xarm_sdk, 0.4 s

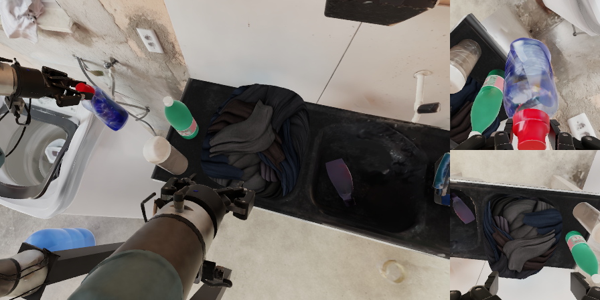R 445 -353 511, 48 5 -88, -10 100 1, 88. L 619 137 407, 44 -31 -84, 60 80 2, 46. Camera 389 -446 960, 26 20 -94, 28 -95 -13
right.set_servo_cartesian([444.7, -352.9, 510.5, 179.5, 28.9, -174.6])
right.set_gripper_position(849)
left.set_servo_cartesian([618.9, 136.8, 406.8, 178.9, 32.6, 142.4])
left.set_gripper_position(442)

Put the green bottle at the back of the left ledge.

right.set_servo_cartesian([584.9, -234.2, 447.7, 179.6, 32.7, -159.8])
left.set_servo_cartesian([618.9, 136.7, 406.9, 178.9, 32.6, 142.3])
left.set_gripper_position(50)
